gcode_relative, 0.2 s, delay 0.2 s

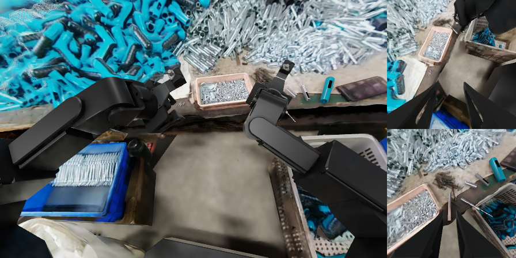R 650 -90 685, 75 -18 -63, -34 -93 -13, 24. L 499 161 772, 46 -43 -77, -81 -57 -17, 51. Camera 243 41 1149, 48 15 -86, 17 -98 -8

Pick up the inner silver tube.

T1 G91 G1 X0.2 Y0.2 Z-3.9 A-0.1 B-0.5 C-0.2 S24.7
T2 G91 G1 X0.0 Y0.0 Z0.0 A0.0 B0.0 C0.0 S51.9
